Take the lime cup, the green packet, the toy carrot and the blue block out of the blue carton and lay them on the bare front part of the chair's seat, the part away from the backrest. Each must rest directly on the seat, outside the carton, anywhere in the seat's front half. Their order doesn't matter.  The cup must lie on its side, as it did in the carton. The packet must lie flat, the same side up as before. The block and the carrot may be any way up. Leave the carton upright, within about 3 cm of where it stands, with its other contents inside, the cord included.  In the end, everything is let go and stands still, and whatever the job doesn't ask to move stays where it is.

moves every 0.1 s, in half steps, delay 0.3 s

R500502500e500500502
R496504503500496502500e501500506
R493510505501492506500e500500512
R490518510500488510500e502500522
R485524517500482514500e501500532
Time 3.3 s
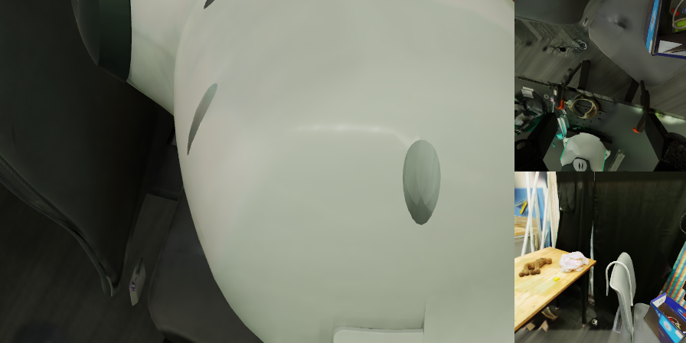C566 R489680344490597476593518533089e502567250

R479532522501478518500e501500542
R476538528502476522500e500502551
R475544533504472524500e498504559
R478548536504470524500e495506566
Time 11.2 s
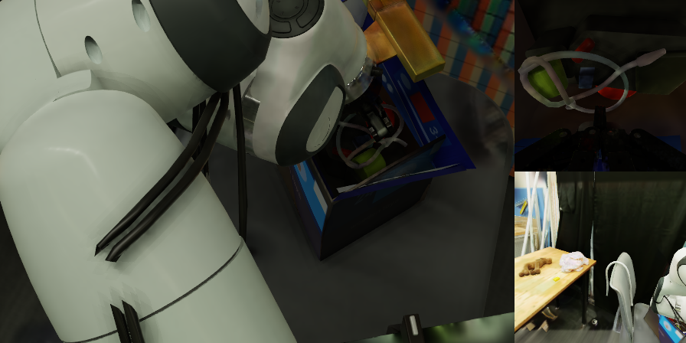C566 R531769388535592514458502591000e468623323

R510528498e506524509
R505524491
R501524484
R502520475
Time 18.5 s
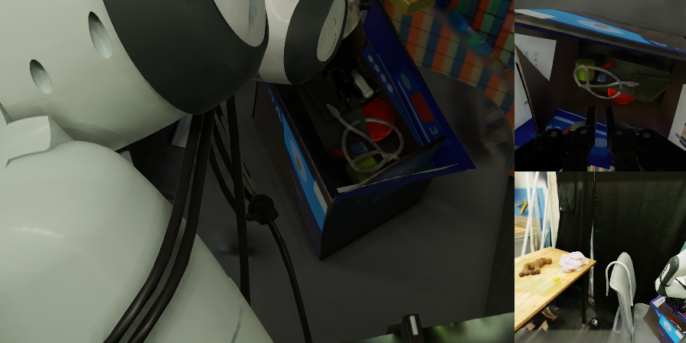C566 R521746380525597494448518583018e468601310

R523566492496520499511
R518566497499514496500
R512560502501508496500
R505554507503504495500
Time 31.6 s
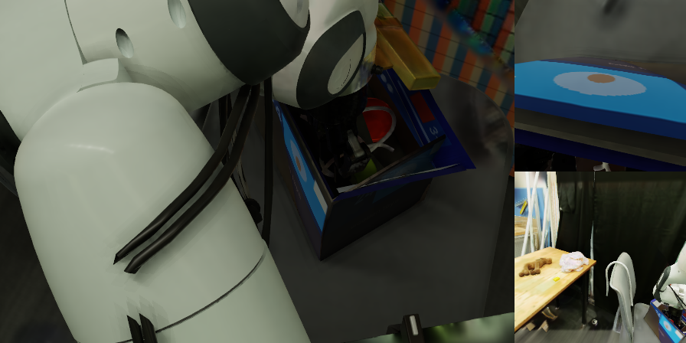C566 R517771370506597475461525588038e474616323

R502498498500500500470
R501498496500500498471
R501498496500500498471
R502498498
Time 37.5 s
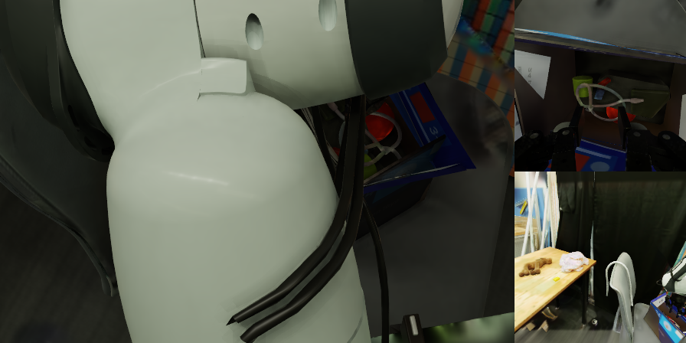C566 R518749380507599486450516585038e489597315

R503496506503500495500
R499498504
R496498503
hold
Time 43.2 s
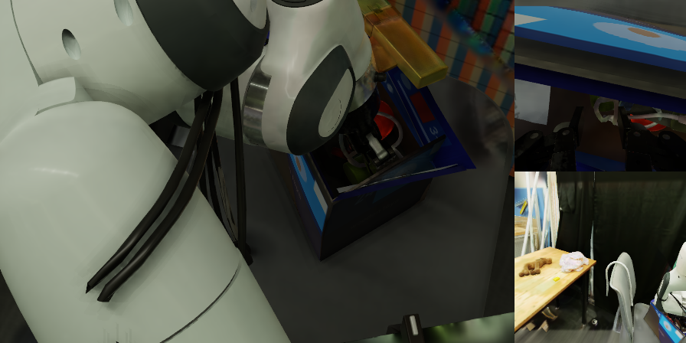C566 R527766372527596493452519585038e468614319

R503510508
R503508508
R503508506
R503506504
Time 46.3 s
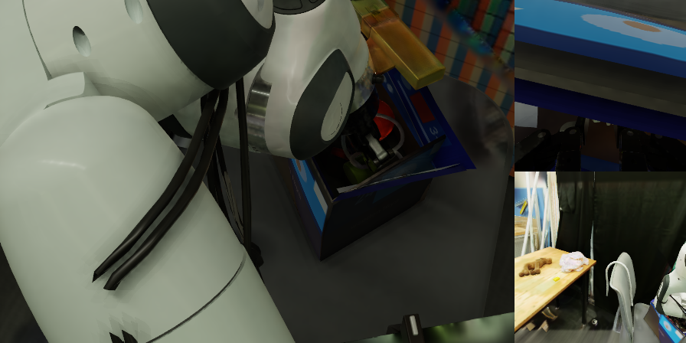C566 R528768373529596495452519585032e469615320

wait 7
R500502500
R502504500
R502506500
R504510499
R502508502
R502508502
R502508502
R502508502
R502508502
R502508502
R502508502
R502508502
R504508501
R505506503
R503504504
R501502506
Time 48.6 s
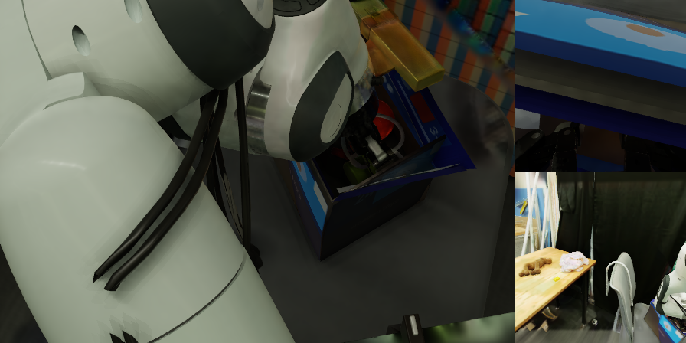C566 R527768373529596495451519585037e469615320

R499502506
R499502506
R499502504
hold
hold
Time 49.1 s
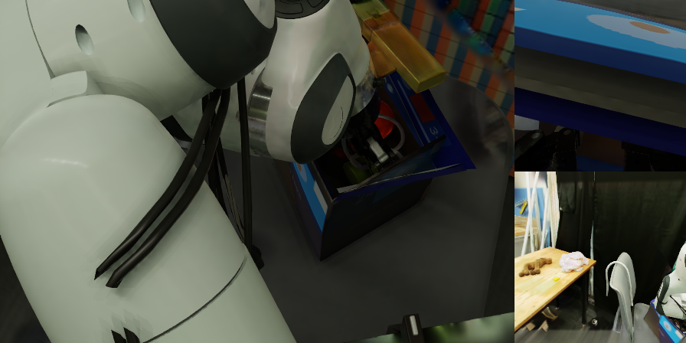C566 R528769373529596495452519585037e469616321

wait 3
R500502498
R500504498
hold
hold
R500500500500500500464
R500500500500500500464
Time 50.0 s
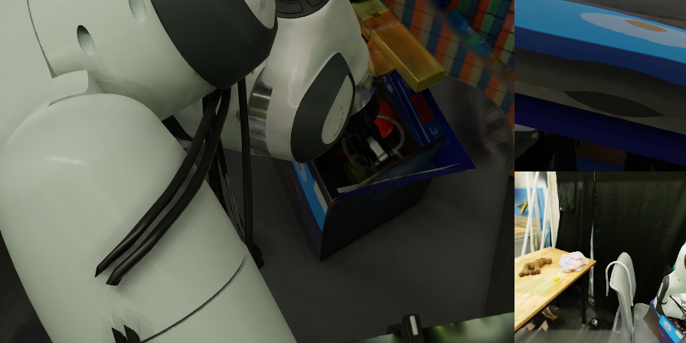C566 R528769373529596495451519585037e469616321

R500500500500500502467
R500500500500500500472
R500500500500500500472
R500500500500500500472
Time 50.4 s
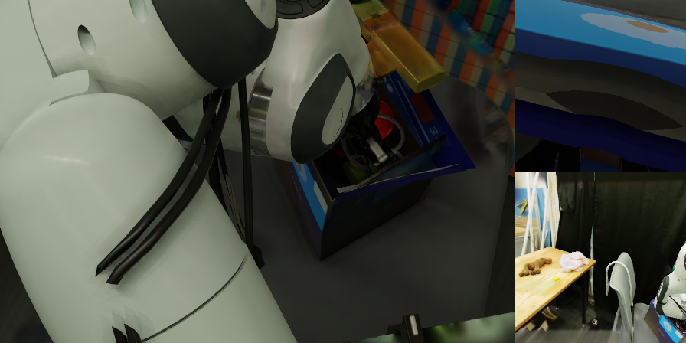C566 R528769373529596495452519585029e469616321

hold
R496482503496502503490
R493466505493504505490
R481434507482498511490
R469404507470490515490
R457390507465486520490
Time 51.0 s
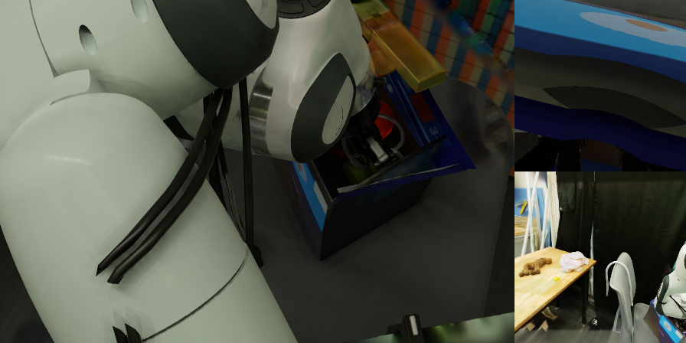C566 R528769373528596494452519585029e469616321

R452386504462488525490
R461408496465500530490e557442486
R472430493467510532490e574464504
R485450492467516534490
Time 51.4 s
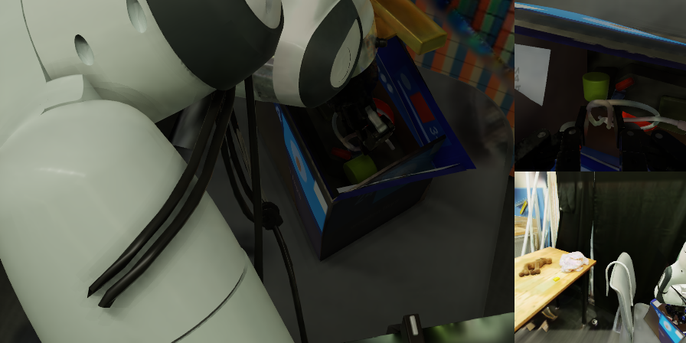C566 R525762375522596485448525582029e470612319

R489460494468520536490
R487466496468522536490
R482470499468522536490
R478482502468524536490
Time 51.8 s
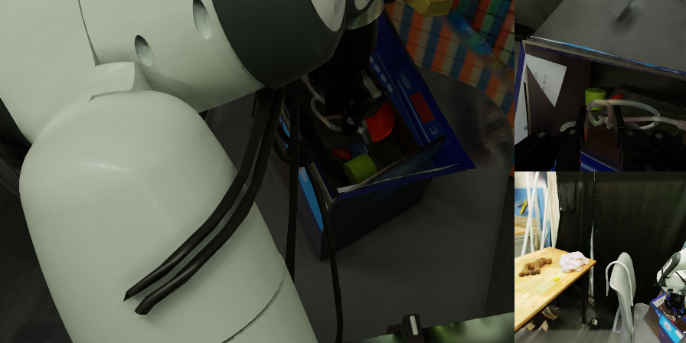C566 R518751376502594467446528579029e479606319

R478494504468524536490
R480506501468526536490e580574541
R482514501467526534490e582582541
R484524501469528530490
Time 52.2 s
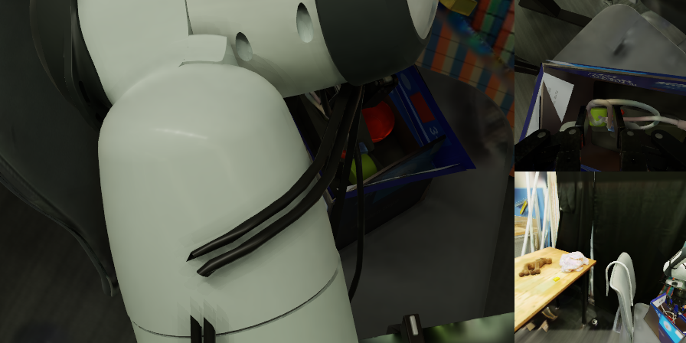C566 R515745376478587455450529581029e491609323

R486528502468528526490
R489546504467524510490
R489560506469518497490
R491552506474510490490
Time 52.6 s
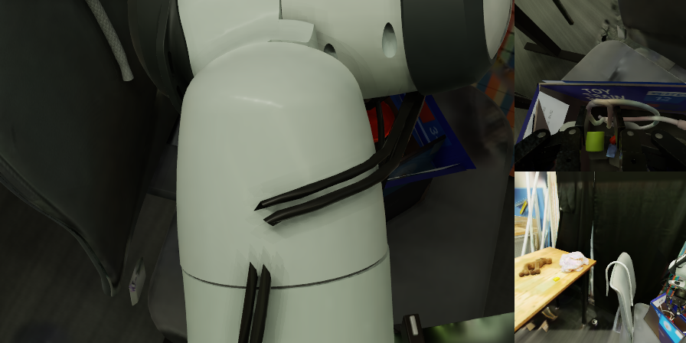C566 R512746376456574449454530584029e502618328

R487550506477508486490
R487542508479506481490
R489536508478508479490
R492528503481506481490
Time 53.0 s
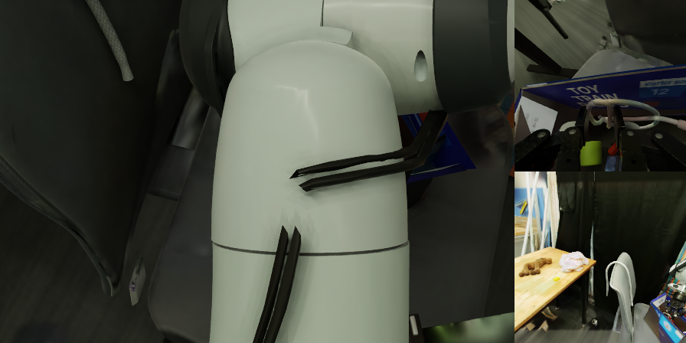C566 R510753377448567446460537584029e507630331

R492522503485508482490
R492518503487510484490
R493514505491512483490
R493514507493512483490
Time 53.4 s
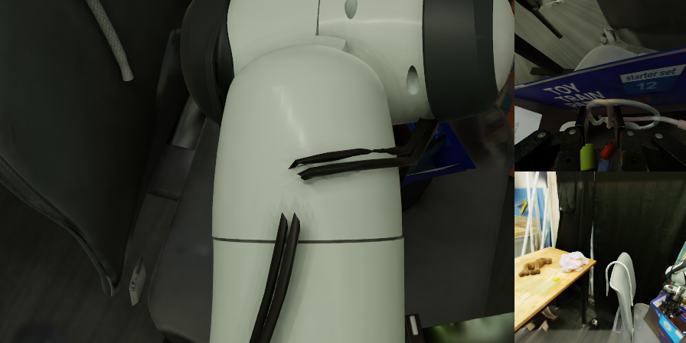C566 R508759379450567445465543583029e507636332

R495516509495512483490
R495516505495510483490
R498514500493508483490
R501512494493506485490
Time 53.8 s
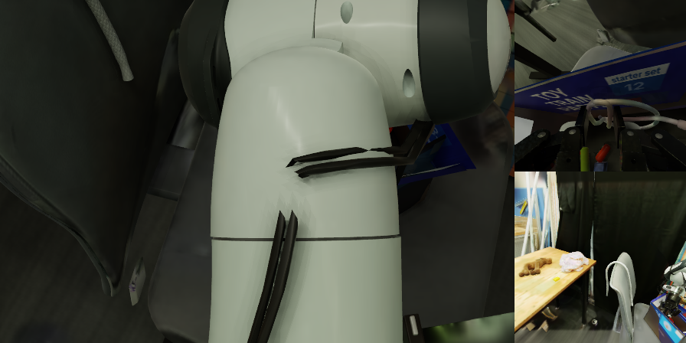C566 R507760381449567446470545584029e506637333

R505510491494504487490
R506510489494504487490
R506510489494502489490
R506510487494502489490
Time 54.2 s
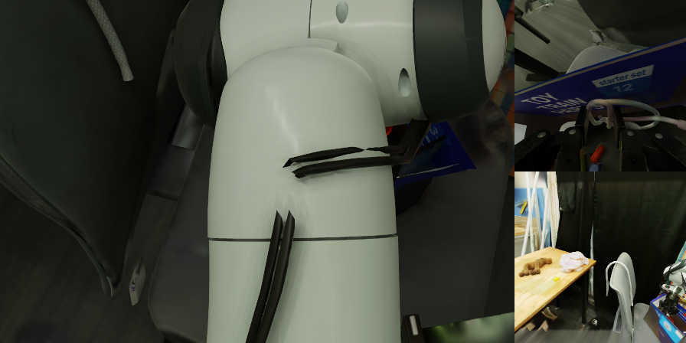C566 R506760383450569448474545585029e506637333

R504508487494502491490
R502506489495500493490
R503502493
hold
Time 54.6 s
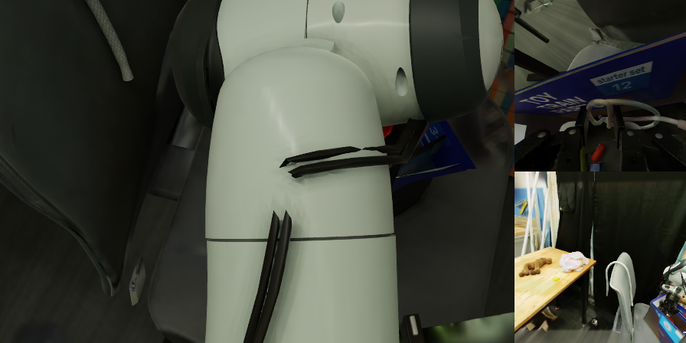C566 R506761382451569447476547585029e505637333

R504498499
hold
hold
hold
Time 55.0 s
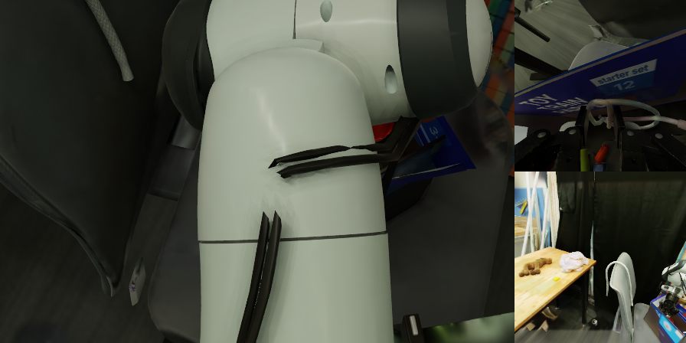C566 R506762381452570446477549584029e504638333

hold
R500498498500500500514
R500498498500500500510
R500498498500500500510
hold
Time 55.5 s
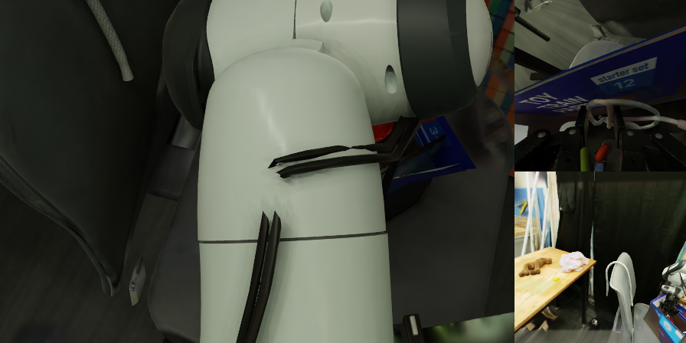C566 R506762381453570446477549584029e504638333

R514478510
R526458520
R536442520511504496500
R539428516521508492500
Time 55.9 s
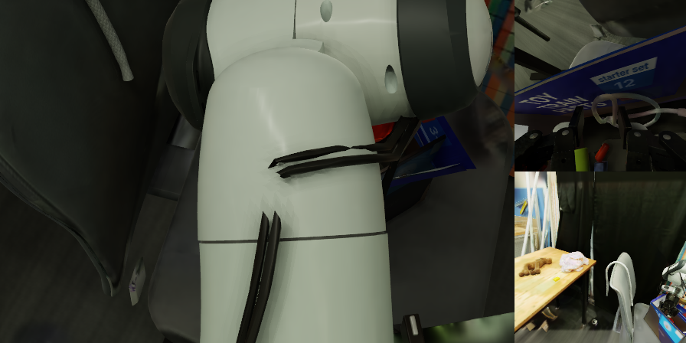C566 R506762381453570446477549584039e504637333

R537424502534512488507
R530422487544514484507
R519422470548514484509
R510420462550516483500
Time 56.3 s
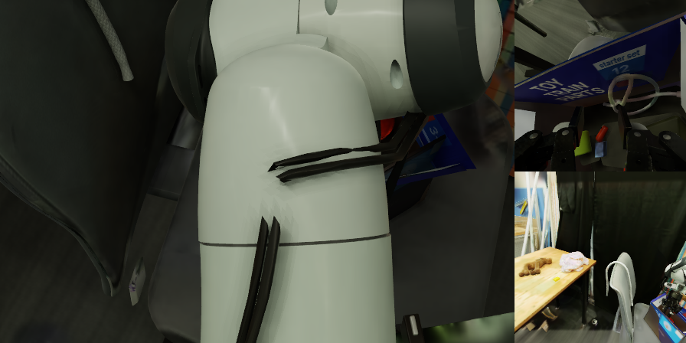C566 R512757385454575452481545587040e504632331

R497438460537512490500
R487456462522508496500
R485474472512504502500
R489488486509502503500
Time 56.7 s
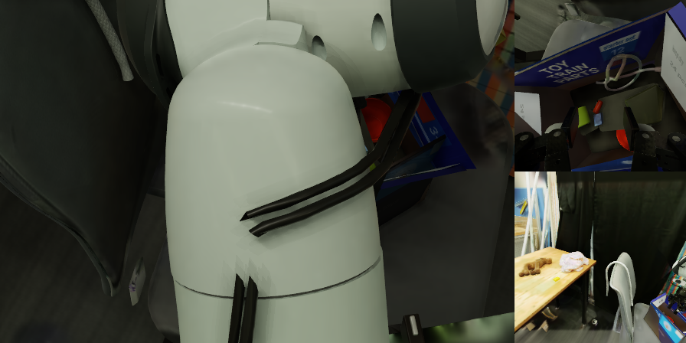C566 R519748386461588473491526596050e500613325

R493494495507500503500
R494496501507500503500
R494494503
R496492503
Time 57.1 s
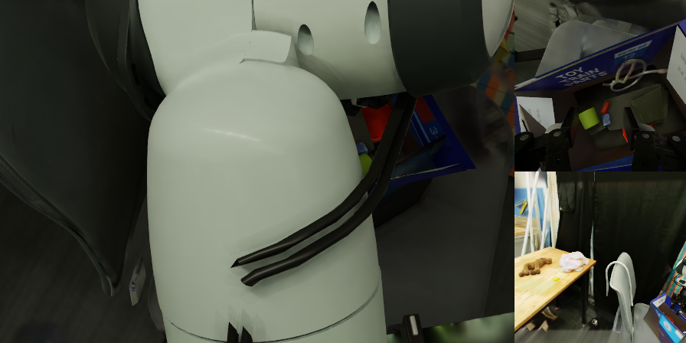C566 R518745382461589478493521597050e498604320

R498494502
R500496502
hold
hold
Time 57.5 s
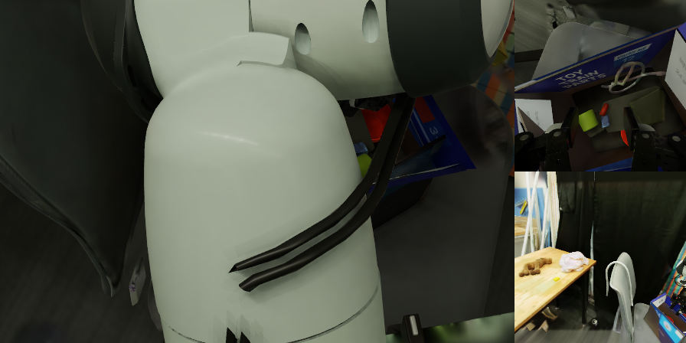C566 R517744382460590480493519598050e497603320

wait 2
R500504498498502498500e496502501
R499506494495510493500e484502501
R498510490491520485500e467502499
R500514486486532476500e447502497
R499516482482542468500e430502494
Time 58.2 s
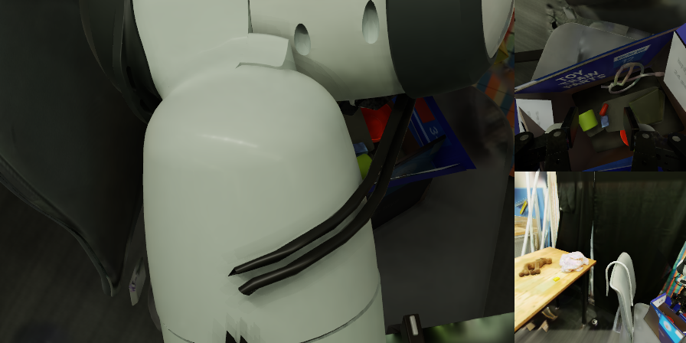C566 R517744382460590480493519598050e497603320

R501514480483550460500e415502488
R507508481484558454500e404504482
R511500484488564451500e394504475
R516490489494568450500e391506470
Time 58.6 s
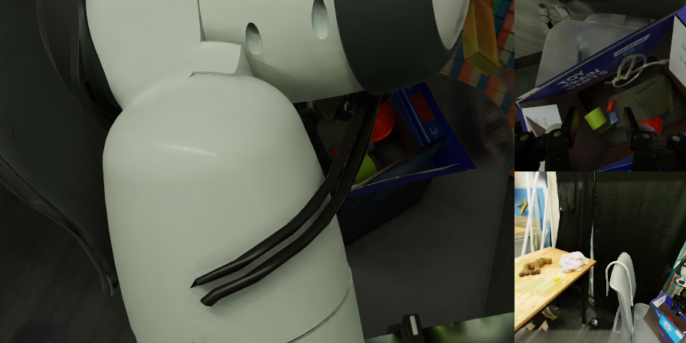C566 R517744380467592481510524597050e490602318

R521480494500570451500e394506463
R522470500504568453500e400506458
R521464505509566456500e407506455
R520460509512560461500e415506456
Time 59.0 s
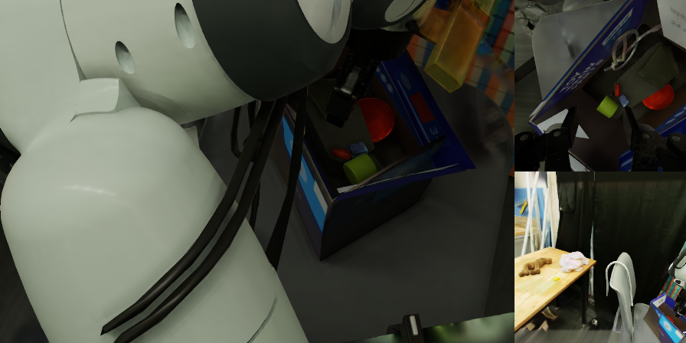C566 R517743377482597484545522587050e476601314

R518462509513554467500e428508459
R516468509512544476500e442510467
R514478510509532482500e458512479
R514490508504518487500e472514491
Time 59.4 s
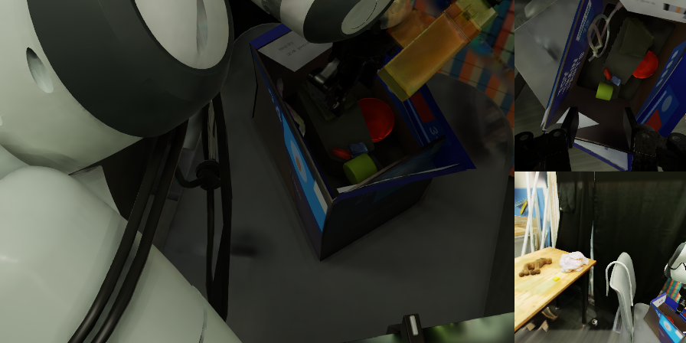C566 R519736378498600492573507568050e464599307

R514498508502510489500
R512502510501506492500
R510502510501506494500
R508502511499504494500
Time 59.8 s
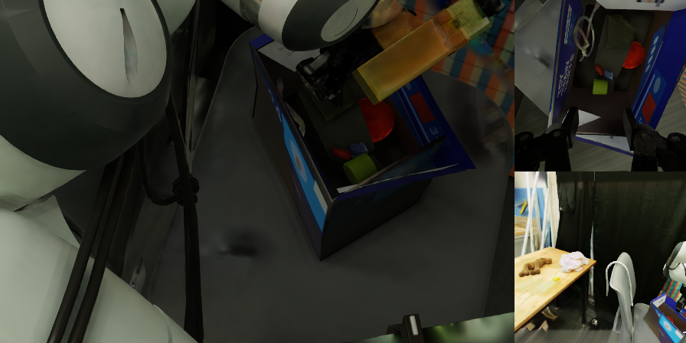C566 R520733378504600497582499558050e458599302

R506502511499504494500
R504504511
R502502512
R502502510
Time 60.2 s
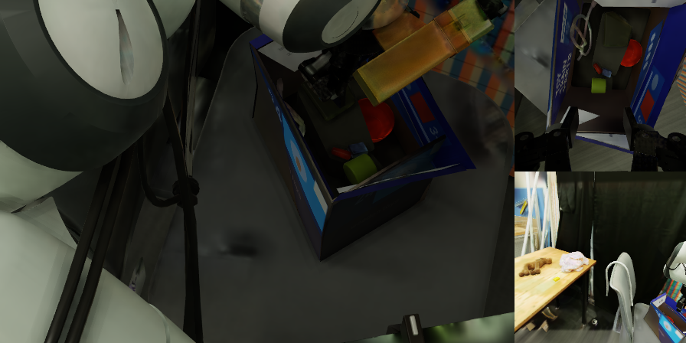C566 R520732377505600497583498556050e458599302

R503500508
hold
hold
hold
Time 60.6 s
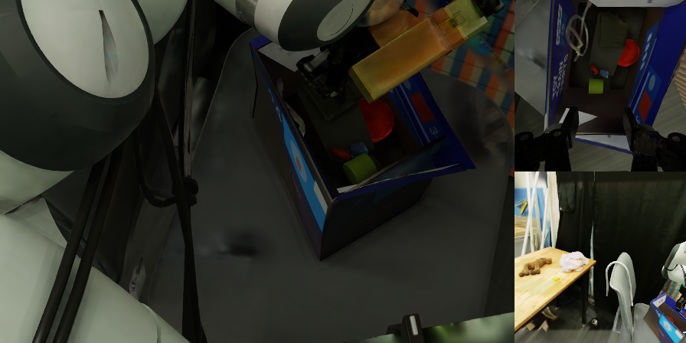C566 R521733379507600497583496555050e456601303

hold
hold
R497500496
R497500496
R497500496
R497500496
R497500496
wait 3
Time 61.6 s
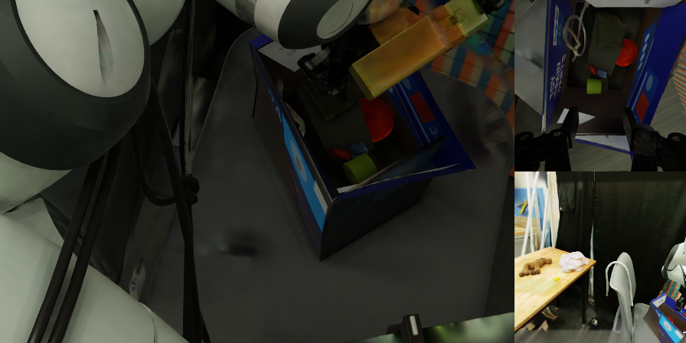C566 R521733379508600497583495555050e456601303

hold
R496498501
R502528498501500506500
R505558493502502510500
R510584490502502514500
R514574498506502511500
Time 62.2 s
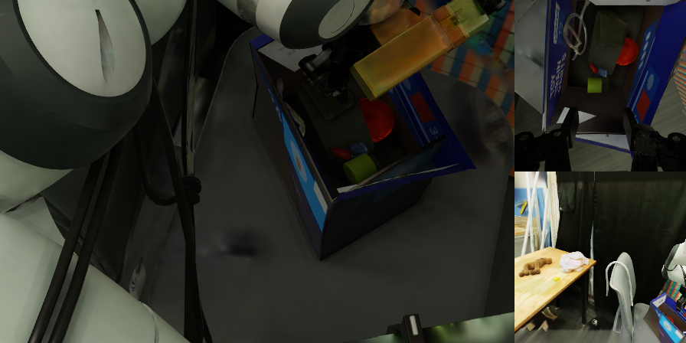C566 R521733379507600496583496555050e457602304

R520578499507500507500
R522586498507500505500
R521602494507500503500
R523590494
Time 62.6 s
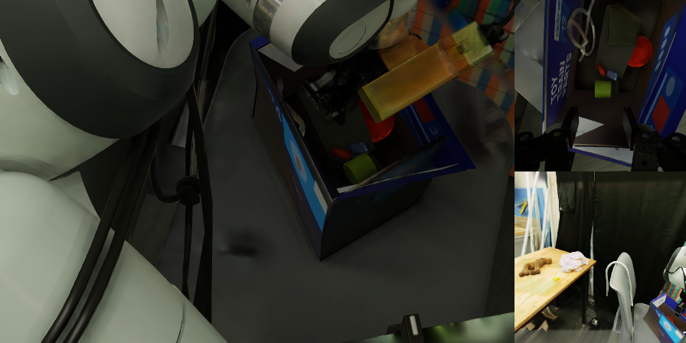C566 R521741376500600494584503554050e461603308

R527592491503498495500
R525588490503498493500
R523584490505498493500
R524578488505498491500
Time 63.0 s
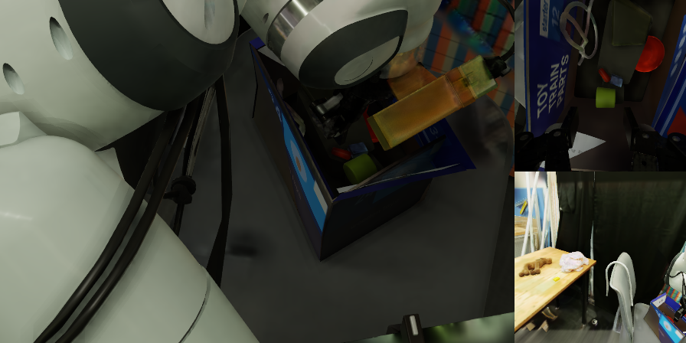C566 R522752374494600495584508553050e465608314

R525570490505498491500
R525552492505500491500
R524546496505500491494
R522542496505500493494
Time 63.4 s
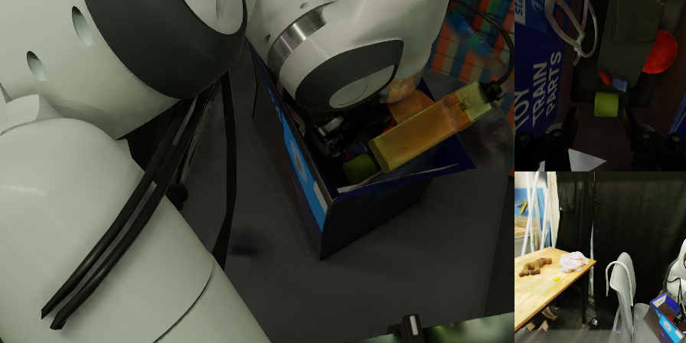C566 R522762372493600496584508553050e466613318

R520540497503500493495
R520542497503500493500
R519542495503498491500
R519542495505498491500
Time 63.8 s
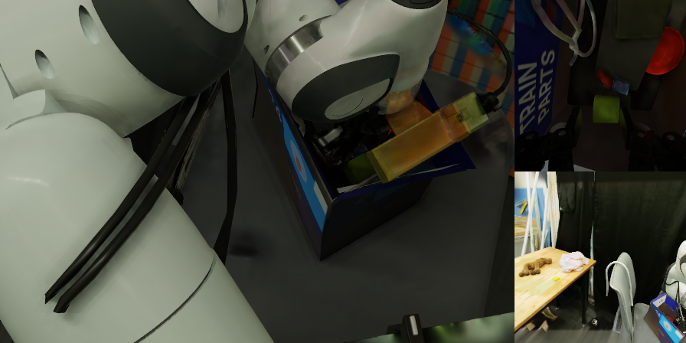C566 R522766372494600496584508553044e466616319

R521540494505500491500
R521534494505500491500
R521530492503500493500
R521528492503500493500
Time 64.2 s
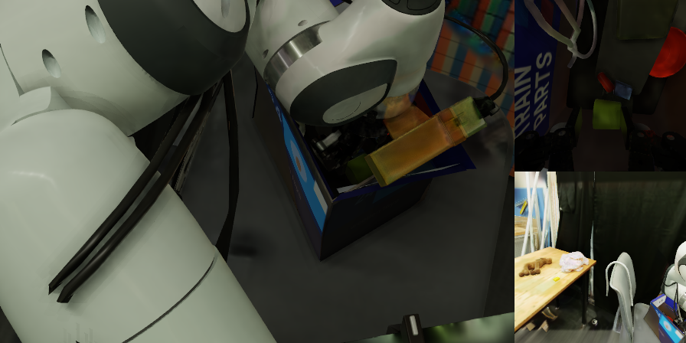C566 R522769372494600496584508554043e466619320

R521524492503500493500
R521522492503500493500
R521522492503500493500
R519520493503500493500
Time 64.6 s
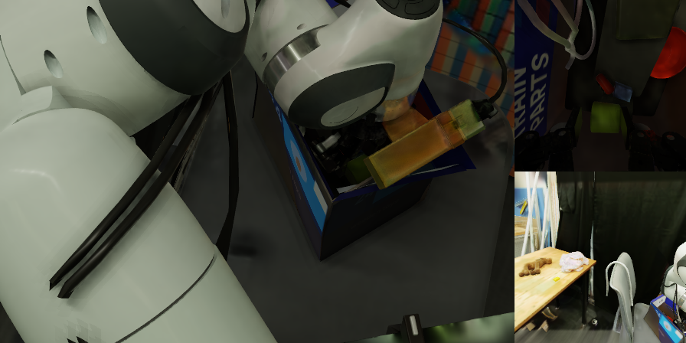C566 R522770372494600496584507553043e466620321

R513516496
R506508499
hold
R499496504
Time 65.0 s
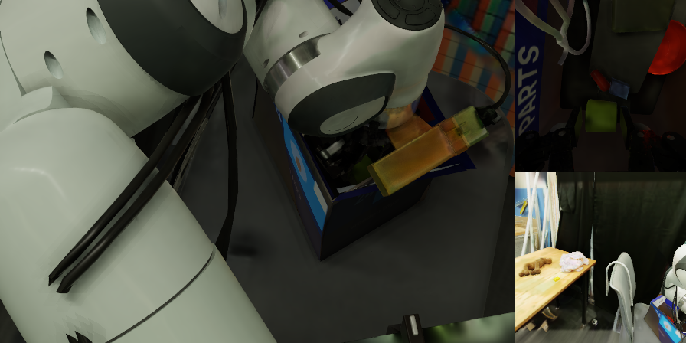C566 R524772371496600497584505553043e466621321

R498494502
R498494500
R498496498
R498496498
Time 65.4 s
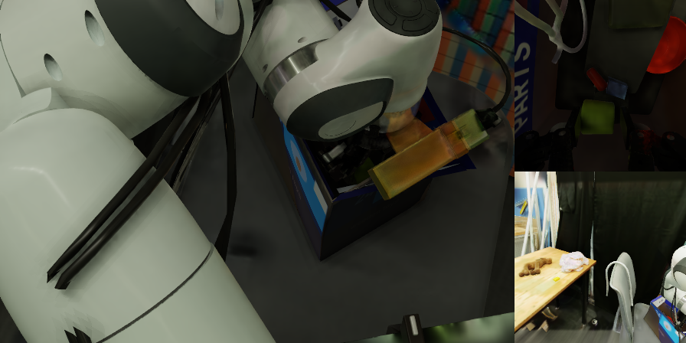C566 R525773371497600497584504554043e465623322

R498496498
R498496498
R498496498
R498496498
R498494498500500500460
R498494498500500500460
R498494498500500500460
R500496498500500500468
R499496496498500500468
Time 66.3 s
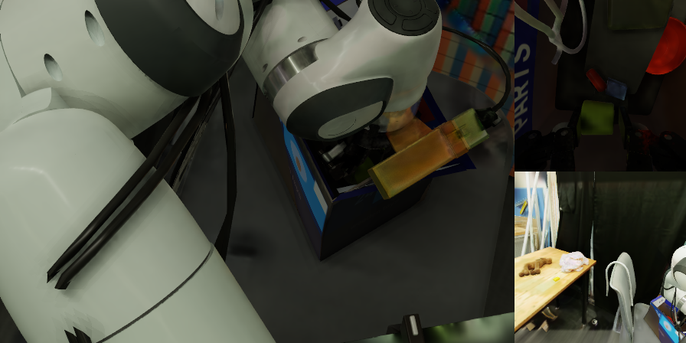C566 R525773371497600498584504554040e465623322

R499496496498500500468
R499496496
R499498496
R499498496
R499500496
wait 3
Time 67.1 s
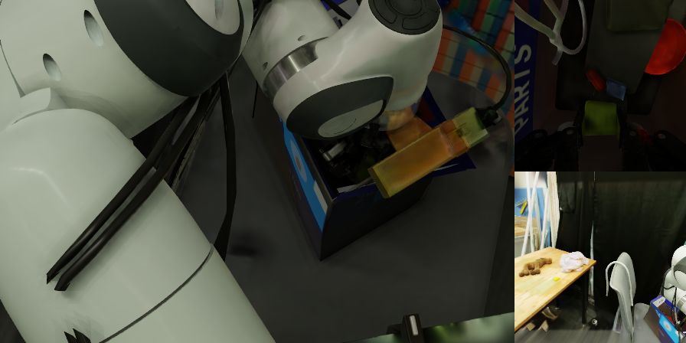C566 R525773372497600498584504553033e465622322

R498464502
R497428509
R492388522
R483362531
R484352527503488506490
R489350518505474507490
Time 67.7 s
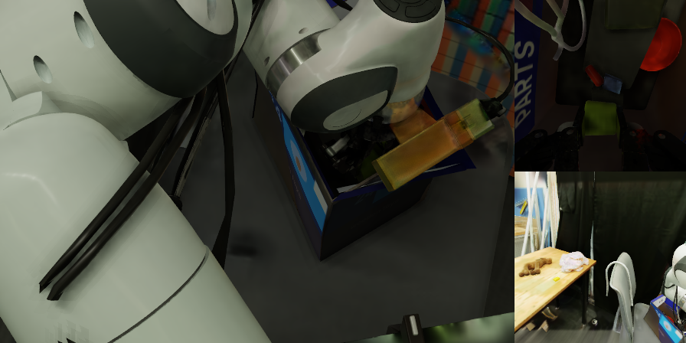C566 R526768372498600496584504554033e464619320

R505364517506462509490
R518378521506454511490
R533410539506450513490
R546438557506450513490
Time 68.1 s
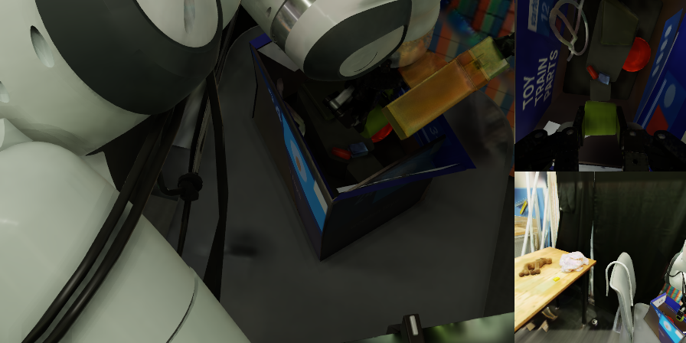C566 R526746377498600497579503561033e464607313

R538468556506460509490
R549486571505462507490
R550498581505462505490
R552504589505462505490
